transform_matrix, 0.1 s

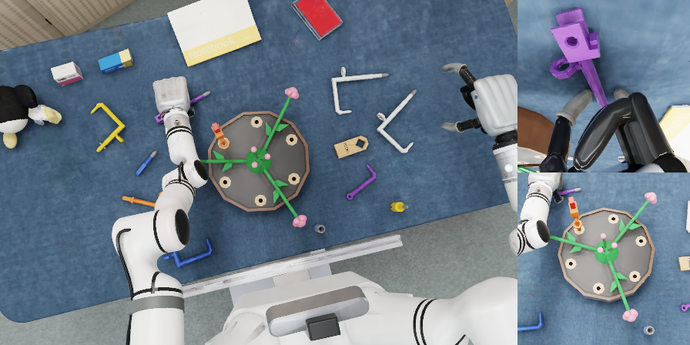R 354 -384 250, 37 58 -73, 91 -5 42, 100, tips -28 71 139, -35 165 137, -30 83 79, -44 83 63, -60 81 54. L 550 155 7, 4 -46 -89, 100 9 -1, 27, tips 18 96 122, 42 121 140, 32 81 77, 43 81 61, 56 86 48. Camera 225 42 1008, 10 -2 -99, -24 -97 0
right matrix: -0.200 0.908 0.369 0.354 0.816 -0.054 0.575 -0.384 0.542 0.416 -0.730 0.250; gripper: 0.100; thumb: -0.028 0.071 0.139; index: -0.035 0.165 0.137; middle: -0.030 0.083 0.079; ring: -0.044 0.083 0.063; little: -0.060 0.081 0.054
left matrix: -0.082 0.996 0.036 0.550 0.886 0.090 -0.456 0.155 -0.457 -0.006 -0.889 0.007; gripper: 0.027; thumb: 0.018 0.096 0.122; index: 0.042 0.121 0.140; middle: 0.032 0.081 0.077; ring: 0.043 0.081 0.061; little: 0.056 0.086 0.048

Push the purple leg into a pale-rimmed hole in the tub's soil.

left matrix: -0.083 0.996 0.034 0.550 0.886 0.089 -0.455 0.155 -0.457 -0.007 -0.890 0.006; gripper: 0.025; thumb: 0.018 0.097 0.122
